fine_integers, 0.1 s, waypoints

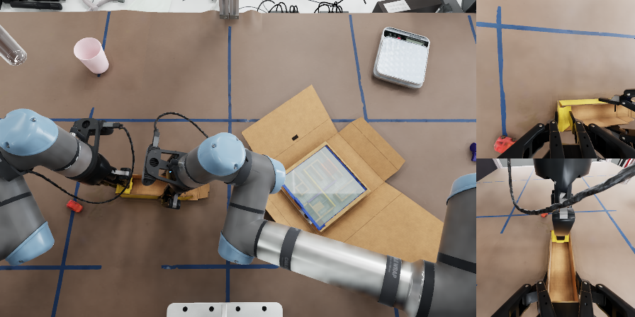R 396 163 19, 2 54 -84, 100 -5 -1, 56. L 402 268 32, -1 -18 -98, -5 -98 18, 27. Camera 189 -20 792, 35 -1 -94, -1 -100 1
39633,16293,1908,-19468,-18532,-5570,5603,40239,26814,3247,29597,-771,-68,2656

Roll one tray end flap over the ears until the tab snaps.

39701,16191,1818,-19435,-18530,-5637,5560,40007,26457,2492,31123,-772,26,2613
